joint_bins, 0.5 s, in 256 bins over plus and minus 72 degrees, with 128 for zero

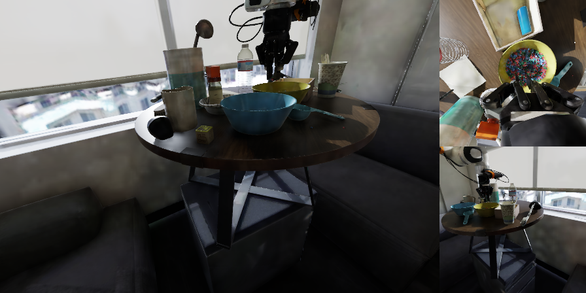R joints 2 6 -2 -104 0 110 -89, 594 -4 98, 0 0 -100, -100 1 0, 26. Camera 218 463 171, 74 -48 -47, -58 -81 -7

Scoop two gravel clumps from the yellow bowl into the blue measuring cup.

128 127 128 126 129 129 129 0
